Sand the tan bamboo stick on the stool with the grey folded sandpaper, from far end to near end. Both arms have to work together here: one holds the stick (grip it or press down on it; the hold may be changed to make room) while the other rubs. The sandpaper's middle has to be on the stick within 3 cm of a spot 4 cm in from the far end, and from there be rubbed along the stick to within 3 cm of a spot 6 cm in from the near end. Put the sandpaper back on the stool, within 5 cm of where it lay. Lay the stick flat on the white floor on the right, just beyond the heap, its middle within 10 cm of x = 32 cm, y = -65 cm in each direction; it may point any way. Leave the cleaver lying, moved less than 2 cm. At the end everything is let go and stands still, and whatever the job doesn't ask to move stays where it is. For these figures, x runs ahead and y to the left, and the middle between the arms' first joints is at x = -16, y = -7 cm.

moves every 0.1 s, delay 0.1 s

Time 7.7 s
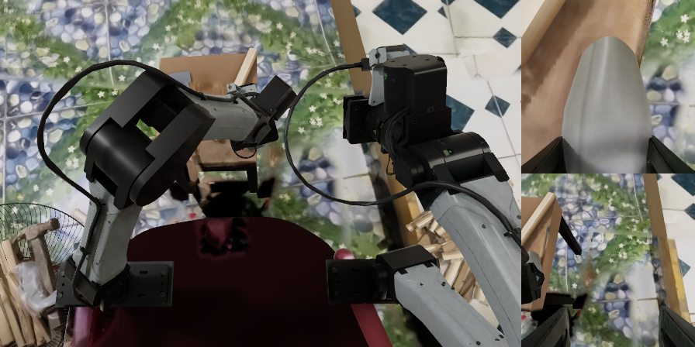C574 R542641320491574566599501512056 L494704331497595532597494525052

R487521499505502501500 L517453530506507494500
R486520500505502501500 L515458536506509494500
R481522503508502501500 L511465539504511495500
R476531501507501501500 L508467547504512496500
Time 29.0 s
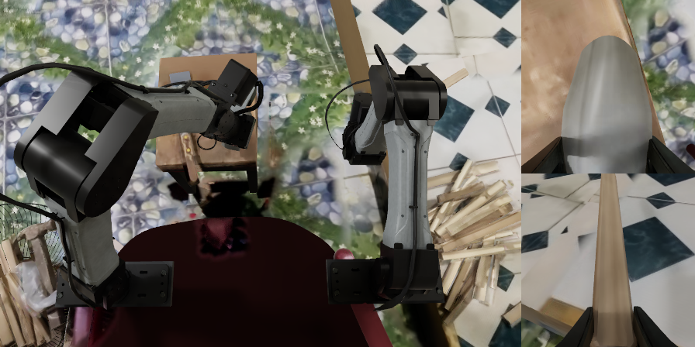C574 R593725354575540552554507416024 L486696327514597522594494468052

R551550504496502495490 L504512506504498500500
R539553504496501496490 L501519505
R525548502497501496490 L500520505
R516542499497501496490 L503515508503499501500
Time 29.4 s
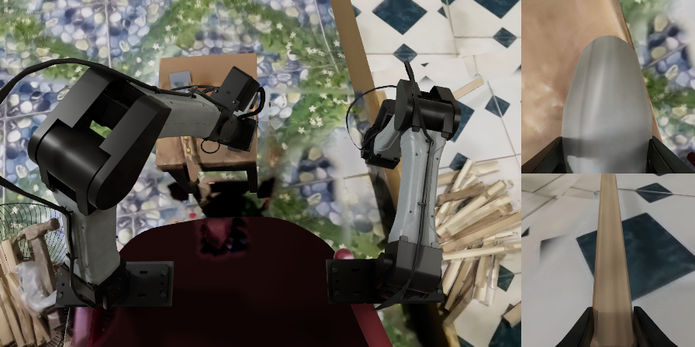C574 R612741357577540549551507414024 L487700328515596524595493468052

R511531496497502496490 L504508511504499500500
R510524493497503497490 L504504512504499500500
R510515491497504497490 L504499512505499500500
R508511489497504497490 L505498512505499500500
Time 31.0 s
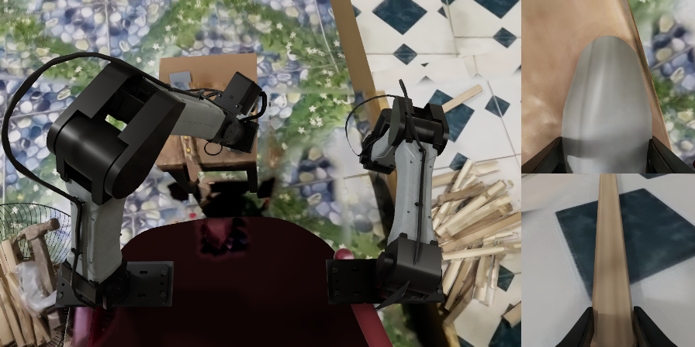C574 R616754357579539547551502414024 L487706329514596525595495469052

R499498503 L502498506
R499498503 L502498505
R499498503 L502498505
R499498502 L502498505
R499498502 L502498505
R499498502 L502498504
R500498502 L502498504
R499498502 L502498504
R500498502 L501498504
R500498502 L501498503
R500499502 L501498503
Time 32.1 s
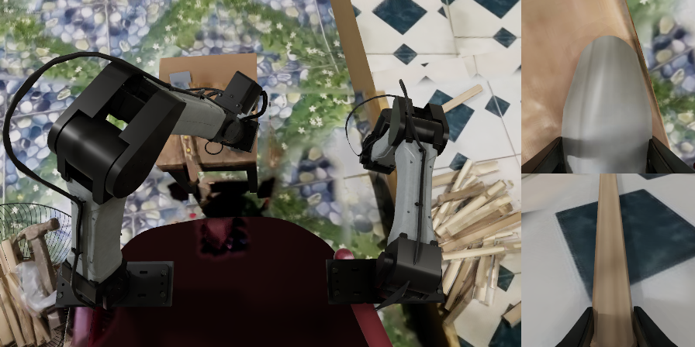C574 R616754357579539547551502414024 L487706330513596525595495469052

L501498502
R500499502 L501498502
hold
hold
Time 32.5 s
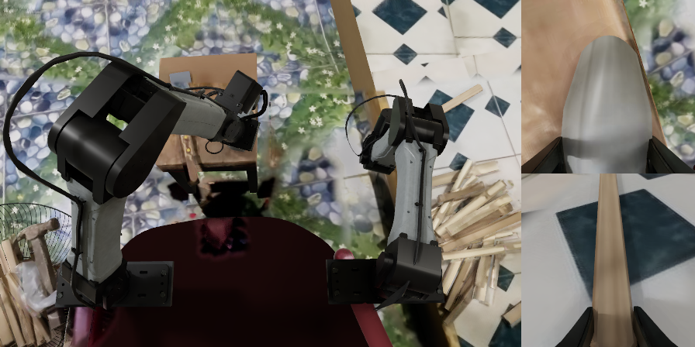C574 R616754357579539548551502414024 L488706330514595526595495469052

L499500498
L498500497
L498500497
R500499501500500500526 L498500497500500500531
R500499501500500500526 L498500498500500500531
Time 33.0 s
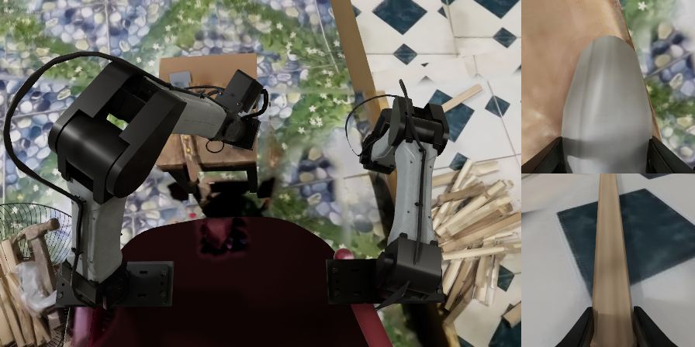C574 R616754357579539548551502414026 L488705331514595527595495469058

R500499501500500500521 L498500497499500500516
L498500497
L498500498
L498500497
R500481502 L505479506505500497500
R499463502 L511458515510500494500
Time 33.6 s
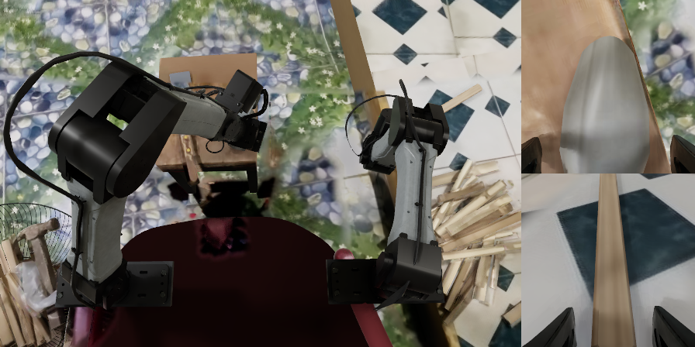C574 R616754357579539548551502414049 L488706331514595527595495469081

R494454502 L506450507507500495500
R490450506505500499500 L499451495503500498500
R486457500504500499500 L490462481498500502500
R480466493 L487470474495500503500
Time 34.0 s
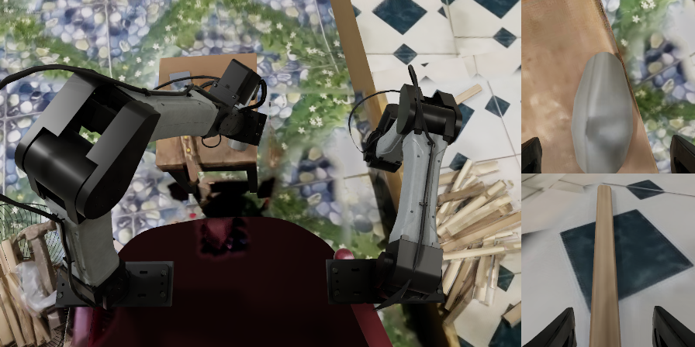C574 R615743355579540547551501414049 L488693330516594530595494469081

R484478495 L493479484
R492484501 L500485495
R497488504503501499500 L503491500
R498489505 L503493499
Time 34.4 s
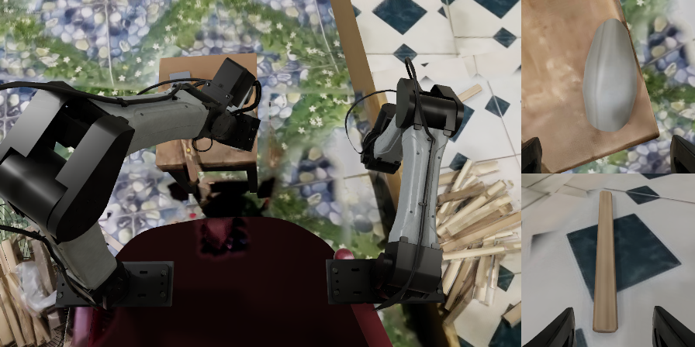C574 R611738352578541547552501414049 L484689325513596526595495469081

R498490505 L503493499
R498491505 L503493499
R498494504 L502494500
R499498501 L501496500
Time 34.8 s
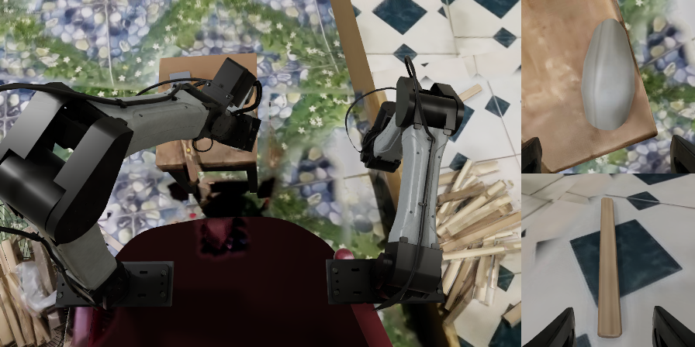C574 R610736353579539548551502414049 L485688325514596526595495468081

hold
hold
hold
hold
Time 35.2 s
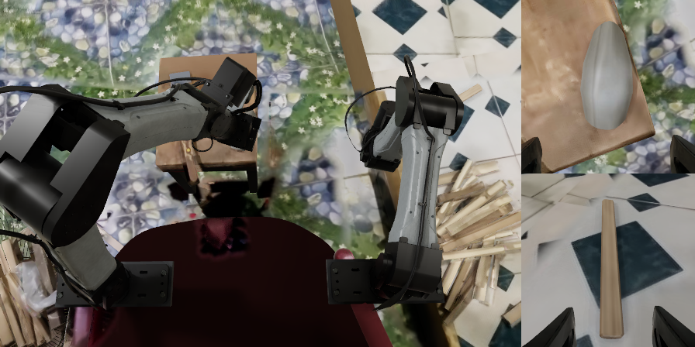C574 R610735354579539548551502414049 L485687325514595527595495469081

hold
hold
hold
hold
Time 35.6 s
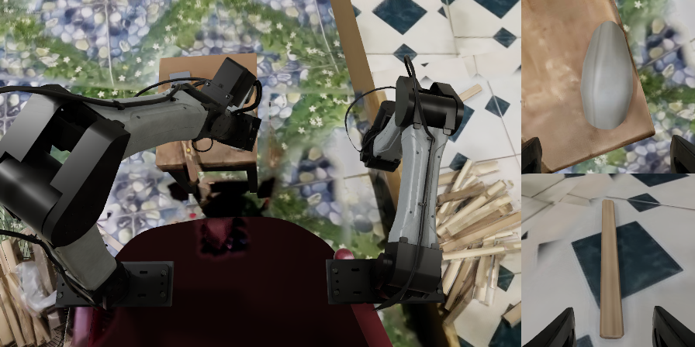C574 R610735354579539548551502414049 L485687325514595527595495469081

hold
hold
hold
hold
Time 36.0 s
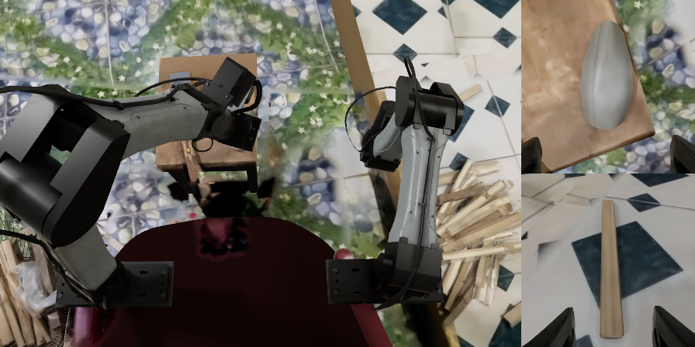C574 R610735354579539548551502414049 L485687325514595527595495469081

hold
hold
hold
hold
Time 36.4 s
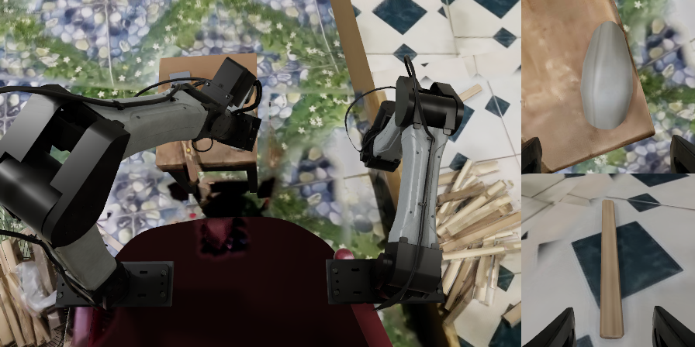C574 R610735354579539548551502414049 L485687325514595527595495469081

done
